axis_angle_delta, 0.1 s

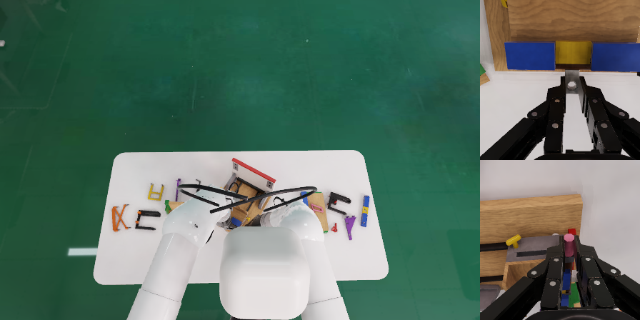R 461 -10 64, 12 37 -92, -88 48 7, 11. L 478 71 67, 10 -1 -99, -48 -88 -4, 15. Camera 75 8 1393, 47 1 -88, 4 -100 1

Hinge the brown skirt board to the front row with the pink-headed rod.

right position: 0.0 0.0 0.0; rotation: -0.14 -0.39 0.91 0.1; gripper: 0.0
left position: 0.0 0.0 0.0; rotation: -0.50 -0.75 -0.44 0.1; gripper: 0.0
